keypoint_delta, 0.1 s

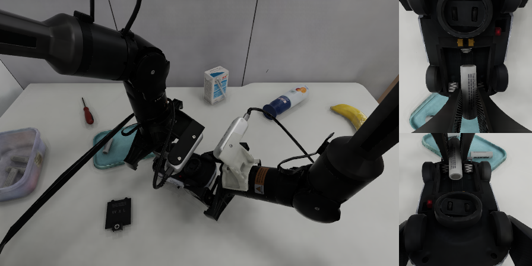R 5 398 240, -75 49 44, 46 -8 88, 80. L -76 373 278, 1 100 9, -46 8 -89, 13. Camera 465, 0 75 66, 100 -1 0

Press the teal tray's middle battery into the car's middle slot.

R500500500519496536481503463 L500500500508499512496501489
